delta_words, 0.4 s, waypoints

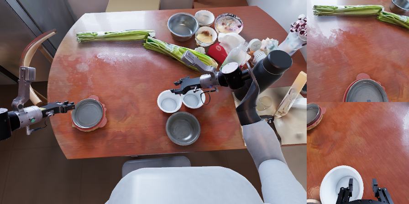R 101 730 363, -71 68 18, 42 21 88, 39. L -345 686 263, 35 76 54, 93 -25 -25, 21. Camera 822, 0 93 37, 100 0 0

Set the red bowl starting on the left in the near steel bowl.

R left 2 down 34 near 8 tipaway 0 close 13 L right 0 tipaway 0 open 1
